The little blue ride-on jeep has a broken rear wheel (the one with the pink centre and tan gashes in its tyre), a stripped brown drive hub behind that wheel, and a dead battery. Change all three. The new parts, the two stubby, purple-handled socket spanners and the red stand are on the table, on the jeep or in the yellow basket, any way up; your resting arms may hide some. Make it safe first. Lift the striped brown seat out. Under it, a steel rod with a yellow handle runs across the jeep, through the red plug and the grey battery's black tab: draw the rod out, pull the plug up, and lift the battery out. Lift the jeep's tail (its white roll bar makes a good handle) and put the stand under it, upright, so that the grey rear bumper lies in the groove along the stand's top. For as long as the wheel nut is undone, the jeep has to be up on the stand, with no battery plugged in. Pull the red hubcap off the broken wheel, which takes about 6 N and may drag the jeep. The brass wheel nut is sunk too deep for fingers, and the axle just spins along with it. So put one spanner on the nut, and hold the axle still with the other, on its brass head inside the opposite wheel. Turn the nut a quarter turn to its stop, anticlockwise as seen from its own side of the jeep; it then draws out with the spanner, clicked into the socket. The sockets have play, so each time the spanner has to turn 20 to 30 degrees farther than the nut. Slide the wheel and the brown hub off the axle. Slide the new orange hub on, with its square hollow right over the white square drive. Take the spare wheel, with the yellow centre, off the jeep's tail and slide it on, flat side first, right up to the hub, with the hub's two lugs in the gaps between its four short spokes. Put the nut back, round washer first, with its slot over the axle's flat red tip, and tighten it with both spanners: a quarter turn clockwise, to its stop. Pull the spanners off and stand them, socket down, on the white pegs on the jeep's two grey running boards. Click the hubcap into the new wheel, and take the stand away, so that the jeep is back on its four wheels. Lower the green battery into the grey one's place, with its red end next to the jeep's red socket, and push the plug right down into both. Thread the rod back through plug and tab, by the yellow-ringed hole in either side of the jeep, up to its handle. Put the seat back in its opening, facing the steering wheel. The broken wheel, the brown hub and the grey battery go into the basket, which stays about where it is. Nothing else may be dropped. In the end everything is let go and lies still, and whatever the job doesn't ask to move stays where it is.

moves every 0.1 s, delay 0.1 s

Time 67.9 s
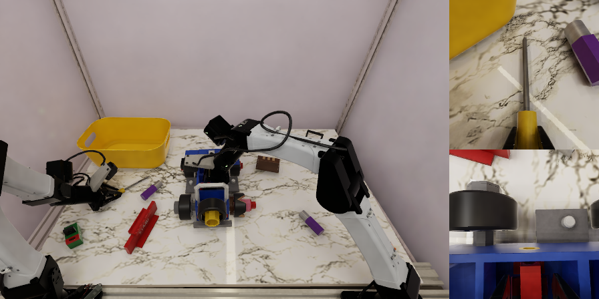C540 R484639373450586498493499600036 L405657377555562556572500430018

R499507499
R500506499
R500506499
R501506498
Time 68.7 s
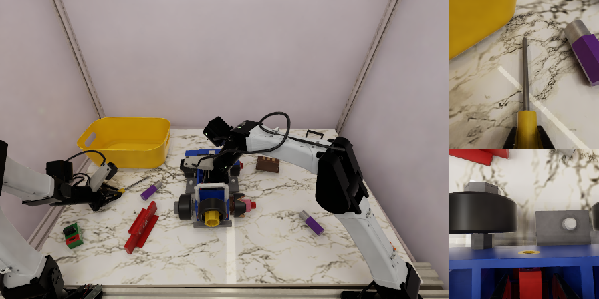C540 R483640373450586498493499600036 L405657377555562556572500430018

R500504499
R501504499
R501503499
R501503499
R501503499
R501503499
R501503499
R501503499
R500502500
R500502500
R501502500
R500502500
R500502500
R500502500
R500502500500500499464
R501502500500500499464
R500501500500500499480
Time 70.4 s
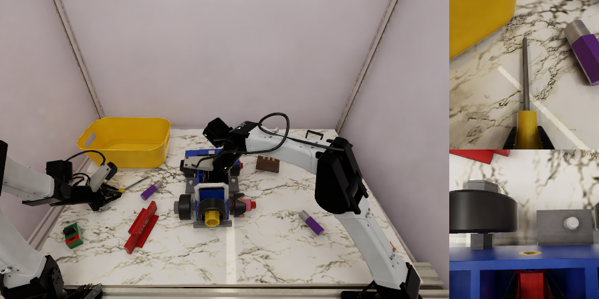C540 R484641373450586497493499600016 L405657377555562556572500430018

R500500500500500499485
R500501500500500499485
R500500500500500500485
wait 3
R500493500 L501501500500500500520
R500485500 L500501500500500500520
R500477500 L500500500500500500519
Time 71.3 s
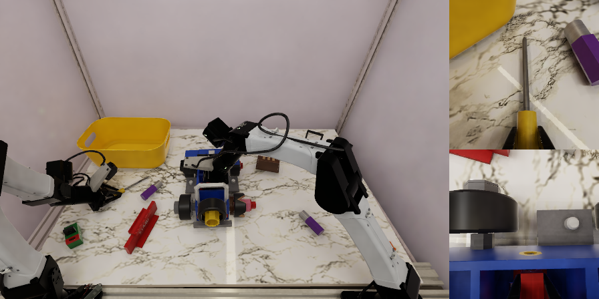C540 R484641373450587497493499600016 L406657376555562555572498430036

R500470499 L499499503
R501465499 L493489498
R502464498 L488478492
R509466498 L491468489501502502500
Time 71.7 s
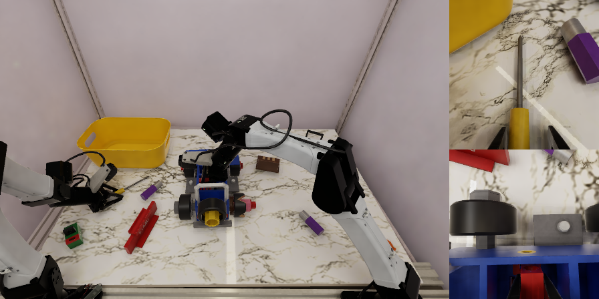C540 R483633374449586498493498600016 L404657374555564554573496432037

R517469498 L498459491503505503500
R529473500 L516459496502511503500
R537472503499501499490 L527460500502513504500
R538468505 L532465503501514504500
